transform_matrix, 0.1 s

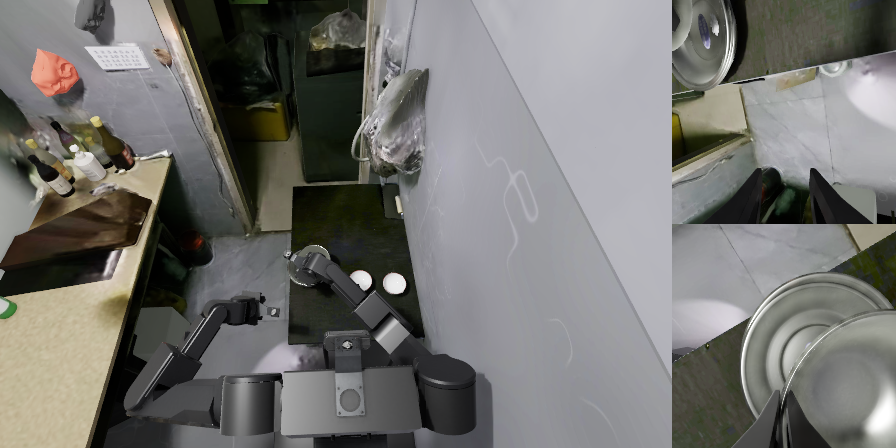R 478 124 97, 31 29 -91, 85 -51 12, 4. L 347 265 129, 43 -27 -86, -86 16 -48, 30. Camera -101 25 1278, 55 -2 -83, -4 -100 -1
right matrix: 0.427 0.851 0.306 0.478 0.809 -0.511 0.290 0.124 0.403 0.123 -0.907 0.097; gripper: 0.004
left matrix: -0.263 -0.861 0.435 0.347 -0.951 0.155 -0.267 0.265 0.163 -0.484 -0.860 0.129; gripper: 0.030

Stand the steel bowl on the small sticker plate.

right matrix: 0.408 0.867 0.286 0.475 0.827 -0.484 0.285 0.138 0.386 0.120 -0.915 0.073; gripper: 0.000
left matrix: -0.263 -0.861 0.435 0.347 -0.951 0.156 -0.268 0.265 0.163 -0.484 -0.860 0.130
